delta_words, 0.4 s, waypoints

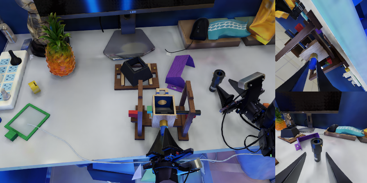R 284 543 437, -47 8 88, 88 0 47, 49. L 73 538 265, 4 -1 100, -62 78 3, 18. Camera 607, 0 80 61, 100 0 0

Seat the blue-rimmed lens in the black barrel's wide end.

R right 0 tipaway 0 open 1 L left 1 away 2 tipaway 0 close 4
